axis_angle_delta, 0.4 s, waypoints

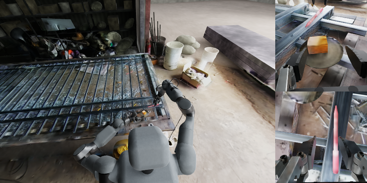R 642 -191 137, -6 35 -93, 98 18 0, 38. L 538 -37 113, 49 -78 -39, -85 -53 0, 61. Camera -120 38 1153, 70 -4 -71, -9 -100 -3

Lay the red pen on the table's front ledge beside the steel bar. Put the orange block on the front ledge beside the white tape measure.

right position: 1.6 -0.6 -0.9; rotation: -0.97 -0.14 -0.22 0.8; gripper: 3.8
left position: 1.3 -0.3 0.2; rotation: -0.47 -0.06 0.88 1.2; gripper: 6.2
